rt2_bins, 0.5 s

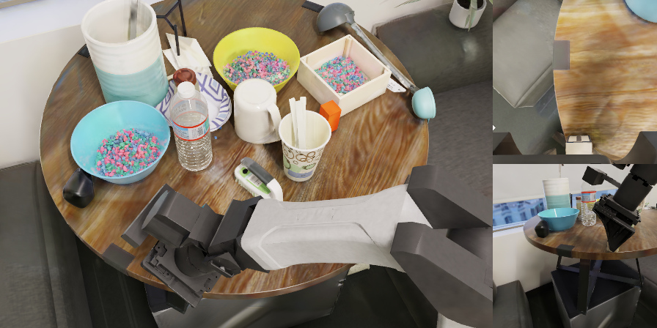R 308 252 23, 42 27 -86, 52 -85 -1, 47. Camera -1 324 792, 50 -27 -82, -47 -88 0

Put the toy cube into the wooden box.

0 128 128 128 128 128 128 92
